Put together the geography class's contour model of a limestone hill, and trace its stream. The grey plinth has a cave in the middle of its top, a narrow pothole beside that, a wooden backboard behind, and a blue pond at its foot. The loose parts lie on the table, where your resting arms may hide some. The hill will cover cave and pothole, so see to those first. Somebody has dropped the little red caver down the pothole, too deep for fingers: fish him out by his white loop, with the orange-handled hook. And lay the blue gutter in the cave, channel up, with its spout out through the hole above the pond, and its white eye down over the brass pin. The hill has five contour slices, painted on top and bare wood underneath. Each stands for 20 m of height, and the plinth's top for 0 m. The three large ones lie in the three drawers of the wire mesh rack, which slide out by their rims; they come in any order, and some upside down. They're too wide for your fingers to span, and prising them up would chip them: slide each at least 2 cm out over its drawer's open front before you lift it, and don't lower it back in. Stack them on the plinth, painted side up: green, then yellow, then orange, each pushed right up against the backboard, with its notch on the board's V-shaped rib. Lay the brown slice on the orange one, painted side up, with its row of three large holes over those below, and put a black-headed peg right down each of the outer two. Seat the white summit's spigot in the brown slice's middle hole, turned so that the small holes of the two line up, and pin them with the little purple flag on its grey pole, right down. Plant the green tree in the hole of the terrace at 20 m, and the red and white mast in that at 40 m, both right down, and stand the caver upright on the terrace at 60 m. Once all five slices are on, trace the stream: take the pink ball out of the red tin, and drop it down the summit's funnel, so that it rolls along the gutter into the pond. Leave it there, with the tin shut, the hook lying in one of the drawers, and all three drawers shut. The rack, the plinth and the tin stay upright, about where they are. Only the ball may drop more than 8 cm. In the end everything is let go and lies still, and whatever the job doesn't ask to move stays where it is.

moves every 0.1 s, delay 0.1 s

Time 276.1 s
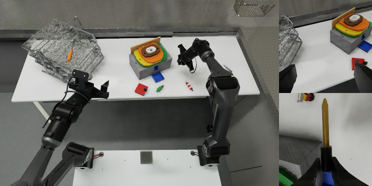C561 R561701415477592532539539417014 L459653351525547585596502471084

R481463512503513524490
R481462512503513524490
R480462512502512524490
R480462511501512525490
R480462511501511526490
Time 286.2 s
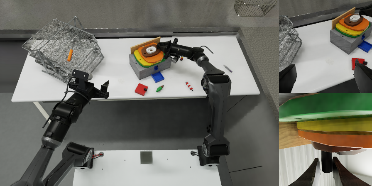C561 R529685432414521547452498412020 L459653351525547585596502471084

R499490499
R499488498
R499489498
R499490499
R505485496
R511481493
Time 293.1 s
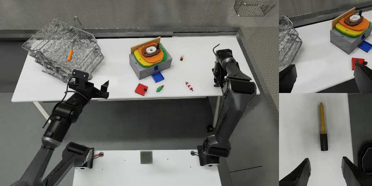C561 R616710387525597499494500400043 L459653351525547585596502471084

R504499501
R502498501
hold
hold
hold
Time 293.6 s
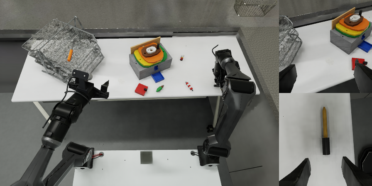C561 R617710388528596499496500400043 L459653351525547585596502471084

R502510500500499500496
R504519500
R505524499
R505519499
R505515498500500500500
R505513498
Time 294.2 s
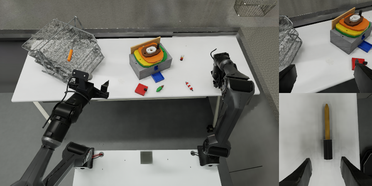C561 R618716388528596500498501400040 L459653351525547585596502471084

R505513498
R505512498
R505511497
R504510497
R504510497
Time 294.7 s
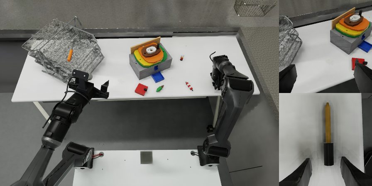C561 R618721389528596501499501400040 L459653351525547585596502471084

R504510498
R504507497
R503504497
R503502497
R503502497
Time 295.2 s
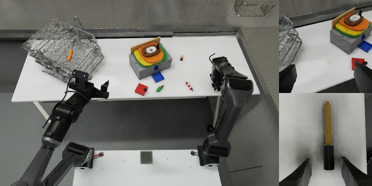C561 R619723388528596501498501400040 L459653351525547585596502471084

R503502497
R503502497
R502502498
R501501498
R500500499500500501467
R500500500500500501467
R500500500500499500482
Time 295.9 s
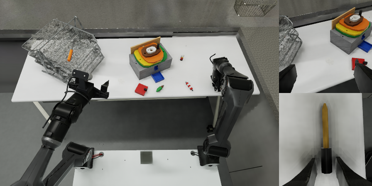C561 R620724388528596500498501400019 L459653351525547585596502471084

R499500500500499500494
R499500500500500501494
R499500500500500500494
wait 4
R499485500
R498471499
R486462498503502505490
R473458498507504509490
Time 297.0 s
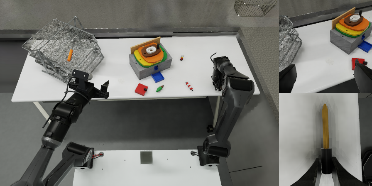C561 R619720387527596499497500400013 L459653351525547585596502471084

R460460500510506514490
R451464499511507517490
R447467500511508519490
R445469502511508520490
R444468506511508521490
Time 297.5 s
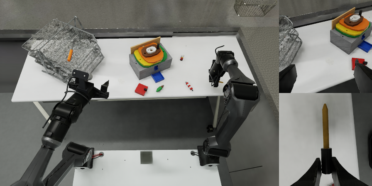C561 R603705387509599512487513402013 L459653351525547585596502471084

R443468508511507521490
R442467511511506522490
R441467513510506523490
R440466516510505525490
R440463519510505525490
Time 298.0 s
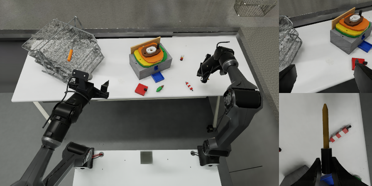C561 R582693389484596524473519405013 L459653351525547585596502471084

R444464520509504524490
R449465519508503522490
R454468518507503520490
R449465520506502523490
R443461522506502526490
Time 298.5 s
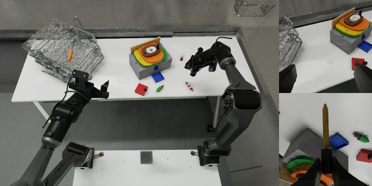C561 R564683394462587532464518408013 L459653351525547585596502471084

R444462523505502526490
R448466522504501524490
R452468521503501523490
R453467521503500522490
R454465522503500523490
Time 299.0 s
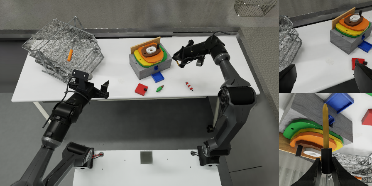C561 R546673401442573536460512409013 L459653351525547585596502471084

R454463522503500523490
R454462522503499523490
R454461522504499523490
R454460521504498524490
R466466514503499519490
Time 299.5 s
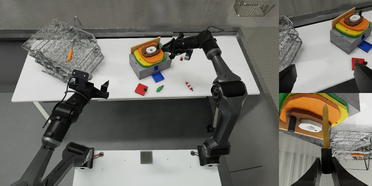C561 R531666410427559536459506409013 L459653351525547585596502471084

R467464515504499519490
R465460518504499521490
R460455521505498523490
R469461514504499520490
R480466505503499515490
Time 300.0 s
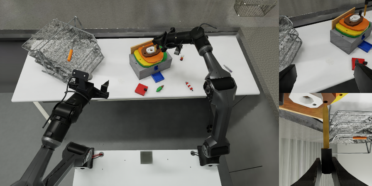C561 R519661417418545535461501408013 L459653351525547585596502471084

R489469501503500512490
R491469500503501510490
R492469499503501510490
R492469499503501510490
R493472499503500509490
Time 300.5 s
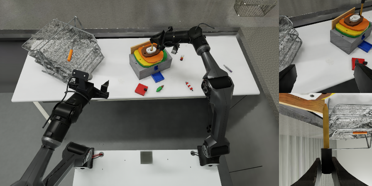C561 R517660418416542535462499408013 L459653351525547585596502471084

R494477499502500507490
R492492501502500504490
R488507503
R486518506
R486525507
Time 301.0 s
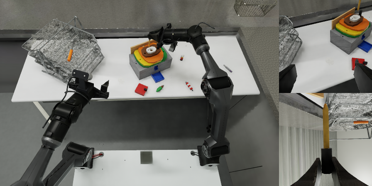C561 R513654419413534537461500408013 L459653351525547585596502471084

R491525506
R494524505
R495522504
R495521504
R496519503
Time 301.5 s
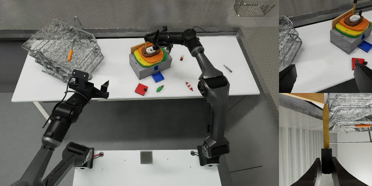C561 R510660421414534537461500408013 L459653351525547585596502471084

R498517501
R499517500
R499517500
R499517499
R499516499
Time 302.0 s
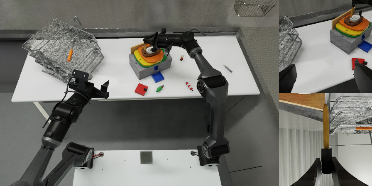C561 R509664421414534537460500408013 L459653351525547585596502471084

R499513499
R499511499
R499510498
R500509498
R500509498
R500509498
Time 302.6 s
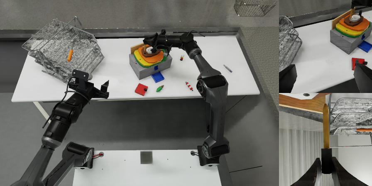C561 R509666422414534538460500408013 L459653351525547585596502471084

R499508498
R500505498
R500502499
hold
hold
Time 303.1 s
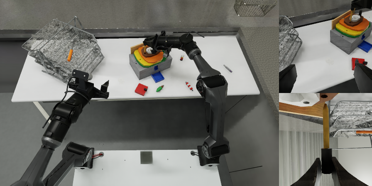C561 R509668422414535537460500408013 L459653351525547585596502471084

hold
R501501500
R502503500
R503504501
R503505501
R503504501
R503502501
R503500501
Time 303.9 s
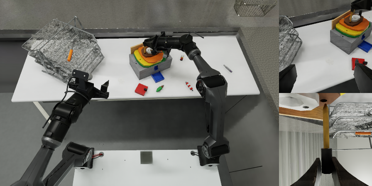C561 R509669421414535536461500408014 L459653351525547585596502471084

R503500501
R503500501
hold
R501503500
R500505499
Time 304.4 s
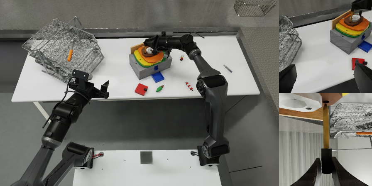C561 R510669422414535537461500408014 L459653351525547585596502471084

R500507499
R500508500
R500507501
R500507501
R500507502
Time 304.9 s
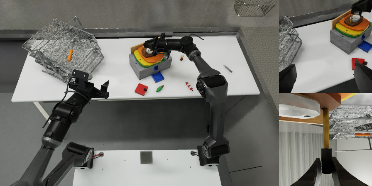C561 R510672421413535536461500408014 L459653351525547585596502471084

R500508502
R499508502
R499507501
R499505501
R499503501
